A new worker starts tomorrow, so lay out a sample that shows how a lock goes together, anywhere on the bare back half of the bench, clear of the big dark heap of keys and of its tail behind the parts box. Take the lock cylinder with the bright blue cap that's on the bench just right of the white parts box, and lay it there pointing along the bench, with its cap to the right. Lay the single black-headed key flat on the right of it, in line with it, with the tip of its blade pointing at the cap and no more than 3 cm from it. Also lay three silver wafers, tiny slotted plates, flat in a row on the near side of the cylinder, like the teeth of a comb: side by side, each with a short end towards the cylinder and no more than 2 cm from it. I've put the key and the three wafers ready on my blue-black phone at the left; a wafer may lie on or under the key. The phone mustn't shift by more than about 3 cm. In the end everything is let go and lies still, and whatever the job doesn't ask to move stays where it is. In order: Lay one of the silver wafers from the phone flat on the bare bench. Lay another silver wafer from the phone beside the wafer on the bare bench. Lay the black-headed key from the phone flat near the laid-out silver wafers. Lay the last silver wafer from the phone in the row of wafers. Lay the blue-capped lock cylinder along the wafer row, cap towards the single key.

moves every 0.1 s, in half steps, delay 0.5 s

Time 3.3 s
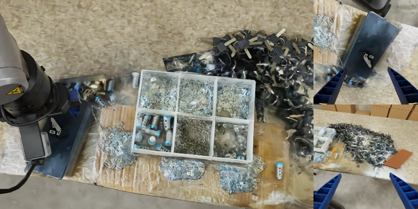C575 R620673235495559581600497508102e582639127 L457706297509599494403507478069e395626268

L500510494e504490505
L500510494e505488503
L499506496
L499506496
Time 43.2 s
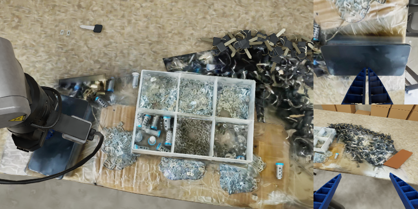C575 R620673235495559581600497508102e582639127 L454713291506600495476497403004e398616267

L500498506502498499496e500500500
L500498519503492501496e504500507
L498500539501480502496e511502515
L494502554501470504496e515506522
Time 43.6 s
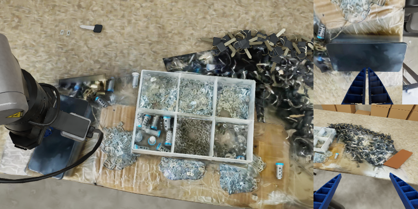C575 R620673235495559581600497508102e582639127 L454710292506600496476497403004e398615267

L492504568502462506496e520508529
L493504578502456506496e525510534
L493502584502450506496e530510536
L494502588501444504496e533514538
L496504592501440504496e537516538
L495504590501438504496e542518539
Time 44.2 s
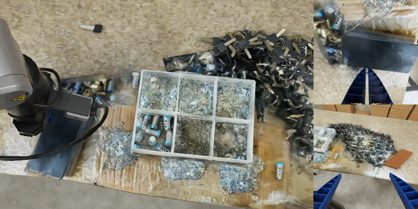C575 R620673235495559581600497508102e582639127 L453710302504600498497498400004e401616271

L498504587503438503496e543520537
L498504580503438501496e543522535
L500506573500438500496e544522534
L500506567500440500496e545524530
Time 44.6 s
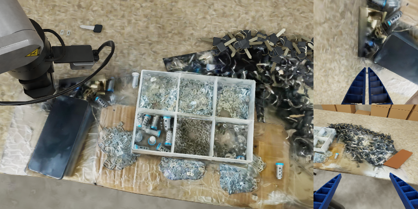C575 R620673235495559581600497508102e582639127 L452711320501600499538499407004e408619279

L502506558502442499496e542524527
L502508547500446500496e538522521
L501508537500454500496e538520520
L503506530500460500496e532518515
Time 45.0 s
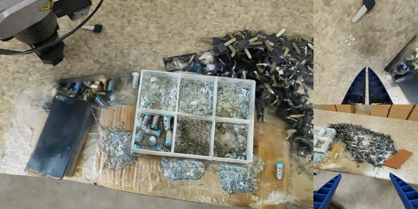C575 R620673235495559581600497508102e582639127 L452712337500600500576500435004e417623286

L501506523499466498496e526516510
L504504518499476498496e519512509
L499502511500486500496e512506505
L501502504e504502501
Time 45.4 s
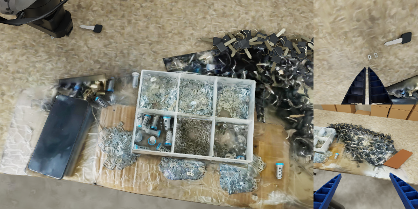C575 R620673235495559581600497508102e582639127 L453713347499600501595501470004e425628291

hold
hold
hold
hold
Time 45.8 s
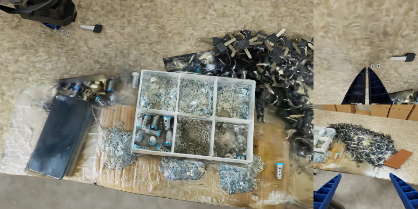C575 R620673235495559581600497508102e582639127 L453714351500600500599500488004e429630293

L498510501
L497518499
L497514497
L497508499
L500508500
L499506498500500500514
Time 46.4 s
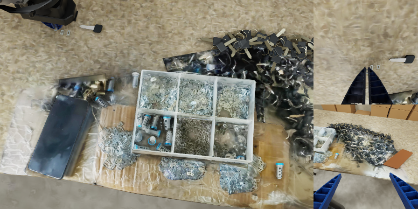C575 R620673235495559581600497508102e582639127 L453715351500600500599500488004e430630293

hold
hold
L498500501500500500492
L498500501500500500491
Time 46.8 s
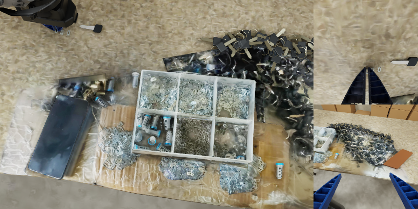C575 R620673235495559581600497508102e582639127 L453717351500600500599500489004e430631293

hold
hold
hold
hold
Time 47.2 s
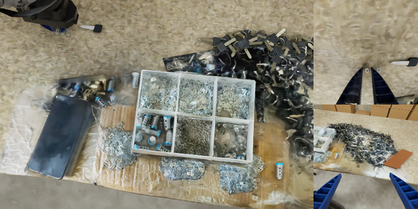C575 R620673235495559581600497508102e582639127 L453717351500600500599500489013e430631293

L498492501
L498484501
L501470502e504474499
L504462501e506468498
L501458502501502502540
L500460500500502500540
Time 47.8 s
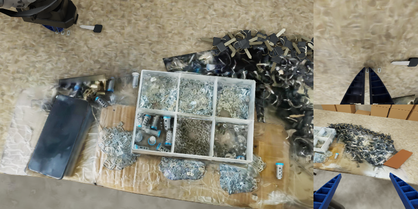C575 R620673235495559581600497508102e582639127 L453717351500600500599500489007e430630293

L503476501500500500532
L503492501500500500513
hold
hold
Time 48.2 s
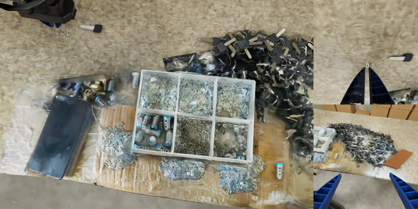C575 R620673235495559581600497508102e582639127 L453711351500600500599500489021e430627293

hold
L516498503502504499500e503498501
L556498510510516497500e514494504
L612496517517532495500e529490505
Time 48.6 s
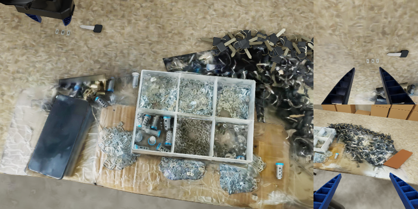C575 R620673235495559581600497508102e582639127 L452708351500600500599500489052e430625293

L665492511523548493500e547486510
L713484495530560488500e557480509
L747476466532568483500e565476507
L767468422531576478500e574472502
L770464372528584474500e577468497
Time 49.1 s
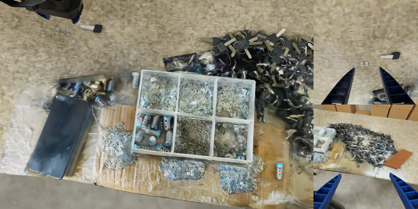C575 R620673235495559581600497508102e582639127 L464707353502600506597499477053e434624293

L749464326525584473500e577468490
L714468289519584473500e575468485
L666476269512580477500e570470482
L616484272507572481500e563472480
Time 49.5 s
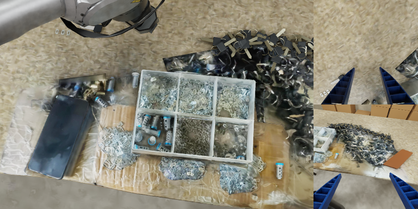C575 R620673235495559581600497508102e582639127 L514703347523594524575499434053e447620294

L571492295502560487500e552476479
L536498342499544492500e537484484
L514500405499526496500e522490489
L503500463499510498500e507496496
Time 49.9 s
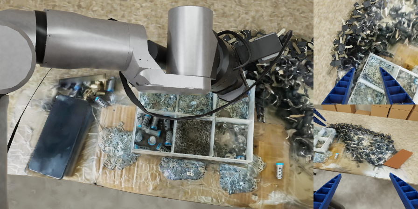C575 R620673235495559581600497508102e582639127 L560696306554583513523500403053e461614292

L500500494
L497502499
L497502499
hold
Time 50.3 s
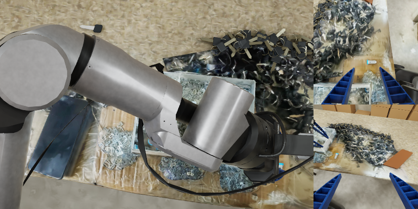C575 R620673235495559581600497508102e582639127 L571694273561579494490500400053e470610289

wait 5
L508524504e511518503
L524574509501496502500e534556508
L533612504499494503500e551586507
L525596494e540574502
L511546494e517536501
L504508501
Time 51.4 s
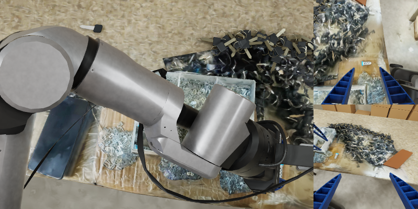C575 R620673235495559581600497508102e582639127 L572696273562578494489501401053e472613289

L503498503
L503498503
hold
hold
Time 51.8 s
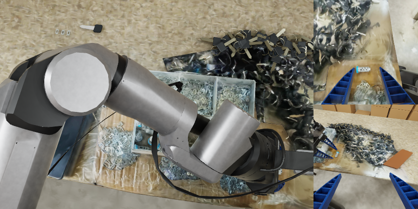C575 R620673235495559581600497508102e582639127 L576713272561579494491500400053e478623290

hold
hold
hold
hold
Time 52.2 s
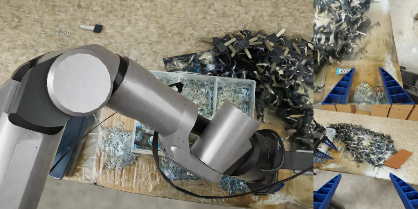C575 R620673235495559581600497508102e582639127 L576713273561579495491500400053e478624290

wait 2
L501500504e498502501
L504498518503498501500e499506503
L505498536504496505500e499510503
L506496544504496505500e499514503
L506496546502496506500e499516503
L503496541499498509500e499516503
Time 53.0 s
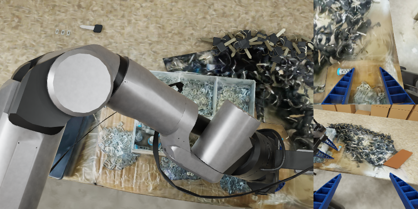C575 R620673235495559581600497508102e582639127 L577713273561579495491500400053e478625290

L500496532496498508500e499516503
L498496521495500504500e499512503
L498500513e498508501
L500500506e500504500
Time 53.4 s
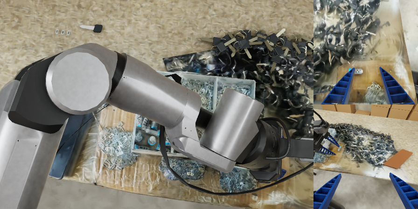C575 R620673235495559581600497508102e582639127 L578712282558582498493503400053e478627290

hold
hold
hold
hold
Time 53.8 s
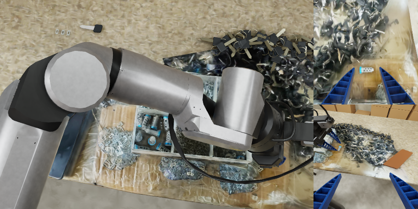C575 R620673235495559581600497508102e582639127 L578712286555584496492500400053e478629291

L500512500
L502524499
L501532497
L502522499
L500514500501498502491
L500512500501498502491
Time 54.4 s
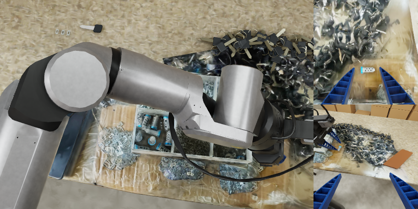C575 R620673235495559581600497508102e582639127 L578712287555583496493500400053e478630291

L500508500500500500460
L500504500500500500460
L498502501500500500468
L498502501500500500468
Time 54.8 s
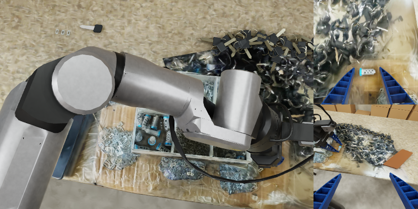C575 R620673235495559581600497508102e582639127 L578716286555584496494500400049e479632290

L498502501500500500468
L496486501
L494470502
L488436502
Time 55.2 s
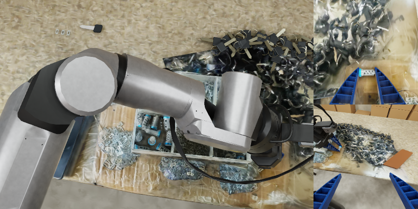C575 R620673235495559581600497508102e582639127 L578717286555584496494500400033e480632290

L478414505
L477404507
L477406505
L488442502
L498480501
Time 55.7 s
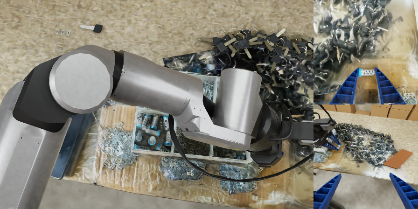C575 R620673235495559581600497508102e582639127 L576711286554584496494499400033e477629291

hold
hold
L500500500e502500499
L499500504503504501490e500500500
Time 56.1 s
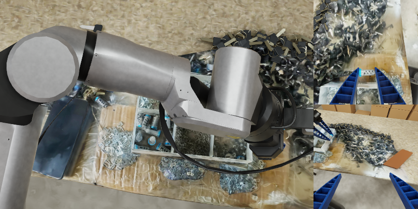C575 R620673235495559581600497508102e582639127 L572694288555584497494500400033e471620292

L496500514504504501490e498502501
L496498520506504500490e496502501
L492498528509506501490e494504502
L490498535511508501490e492504502
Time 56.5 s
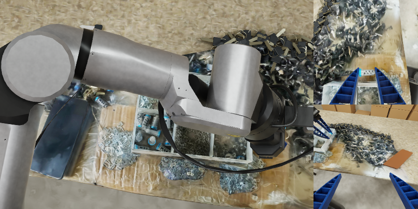C575 R620673235495559581600497508102e582639127 L572695288555584496494500400033e470620292

L488500542513508502490e490506503
L483500545514510504490e490506503
L482500548514512504490e487506504
L478500555514512504490e485508505
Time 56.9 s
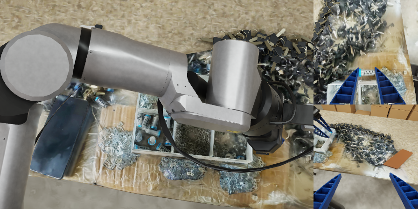C575 R620673235495559581600497508102e582639127 L571695291554584498489504401033e470620292

L474502557516514505490e485508505
L469502560516514505490e483508505
L465504561517514507490e483510505
L460504565517516507490e481510506
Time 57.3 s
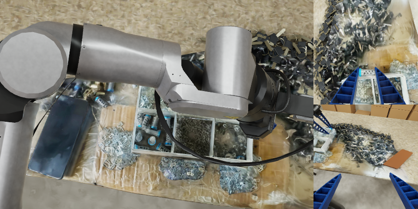C575 R620673235495559581600497508102e582639127 L567695300551586502480514403033e467621293

L455504565516518510490e481510506
L450506566516516512490e480510504
L447508565516518512490e480510504
L441510565514520512490e478510505
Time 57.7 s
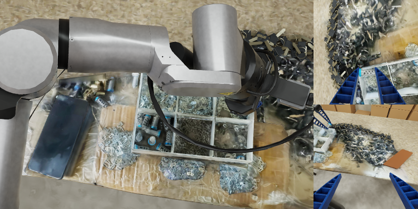C575 R620673235495559581600497508102e582639127 L561696313548588508468525409033e464623294

L436510564512520513490e478512505
L433510559513520515490e478512503
L428512557513522515490e476510503
L425512555511522515490e476510503
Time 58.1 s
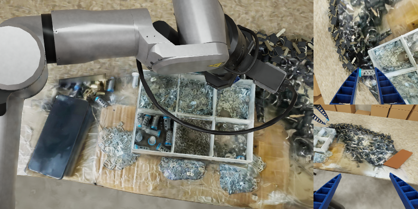C575 R620673235495559581600497508102e582639127 L550697326542590512452533419033e460625295

L420512553509522516490e478512503
L421512548507524517490e477510501
L416514546505522517490e477510501
L416514539505522515490e475510502
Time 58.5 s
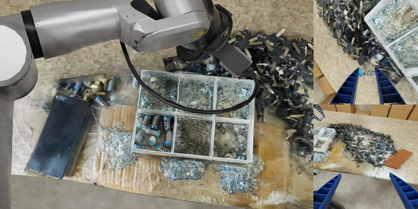C575 R620673235495559581600497508102e582639127 L536700338534593515434535433033e456627296

L415514535505522515490e475510500
L413514530502524514490e477510499
L414512525500524515490e479508498
L415512523498520513490e481508500
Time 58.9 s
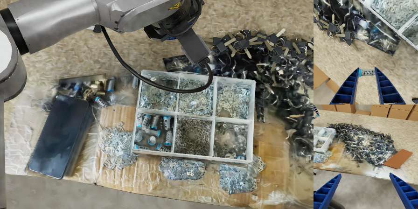C575 R620673235495559581600497508102e582639127 L519702348525596515419529449033e451629296

L419512517498520513490e483508499
L420512513497522511490e480508498
L423510510497522511490e480508498
L425510507495518510490e482508497
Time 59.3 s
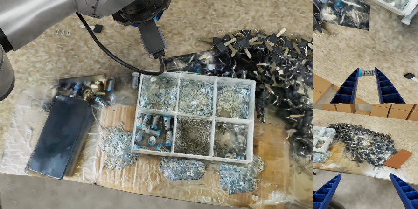C575 R620673235495559581600497508102e582639127 L501705355516598514408520467033e446631296

L430510503494518508490e482506497
L434508502496518508490e482504497
L439506498495516506490e482504497
L444506497495514506490e487504498
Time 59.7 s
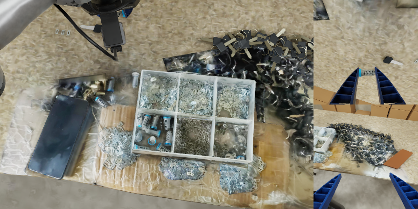C575 R620673235495559581600497508102e582639127 L484708357509599510402510484033e442633296

L451506497495514506490e489504497
L457504497495512504490e493504498
L461502498495510504490e493504498
L468502498497508503490e493504498
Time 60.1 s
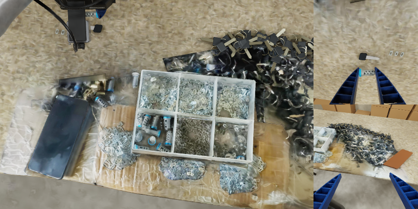C575 R620673235495559581600497508102e582639127 L470710357504600505400504498033e439634295

L476502497498506501490e491502499
L482502497498504501490e493500498
L491500497e498500501
L496500499e500500500
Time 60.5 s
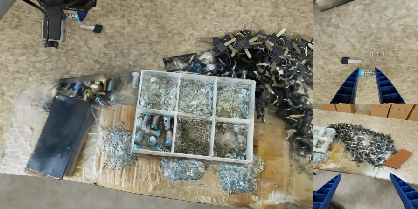C575 R620673235495559581600497508102e582639127 L461711357501600501400501508033e436635295

hold
hold
hold
hold
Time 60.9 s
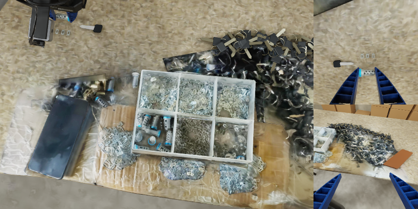C575 R620673235495559581600497508102e582639127 L457711356500600500401500511033e435635295

L502510499
L502520499
L500524500
L498520501
L498518501
L498516501
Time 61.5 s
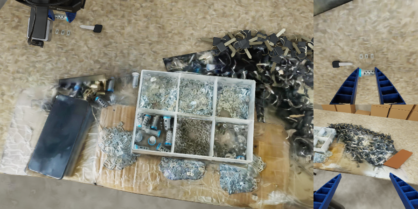C575 R620673235495559581600497508102e582639127 L457711356500600500401500511033e435635295

L497516499e504494501
L497510499e504488501
L494502502501502502514
L496502499501502502507
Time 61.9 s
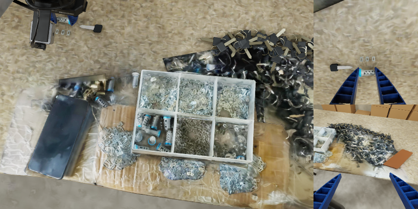C575 R620673235495559581600497508102e582639127 L458715356500600500401500511033e436637295

L497502499500500500505
hold
hold
hold
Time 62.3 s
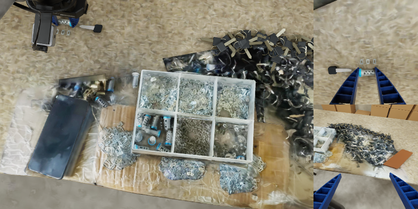C575 R620673235495559581600497508102e582639127 L458717356500600500401500512034e436636295

L498490501
L499480503
L503470501
L503464501
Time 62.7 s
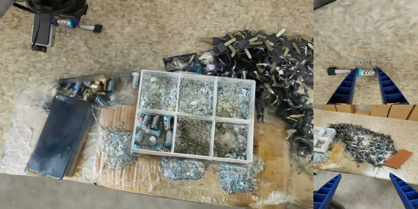C575 R620673235495559581600497508102e582639127 L457717356500600500401500512040e436636295

L503478501
L504492501
hold
hold
L499466492500500500520
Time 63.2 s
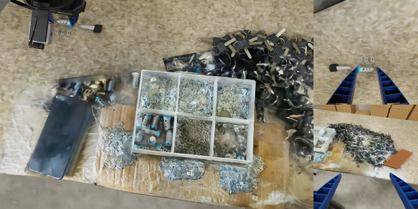C575 R620673235495559581600497508102e582639127 L457712356500600500401500512040e436634295

L499434484500500500520
L501428485502500499510
L503438484
L501466491
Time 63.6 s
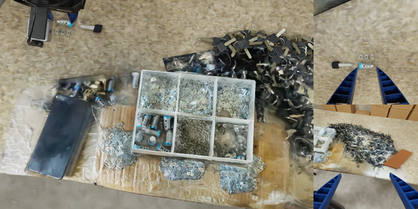C575 R620673235495559581600497508102e582639127 L457712356500600500401500512040e434632294

L502488499e501482497
Le506488500
L496498501
hold
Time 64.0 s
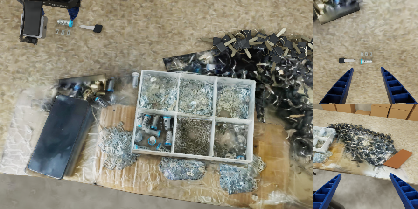C575 R620673235495559581600497508102e582639127 L457699352500600500401500511059e431627293

hold
hold
hold
hold
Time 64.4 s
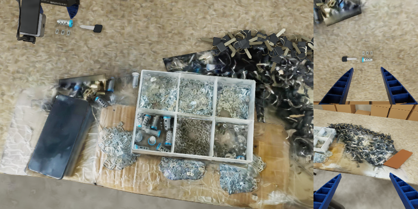C575 R620673235495559581600497508102e582639127 L457697352500600500401500511059e430624292

hold
hold
hold
hold
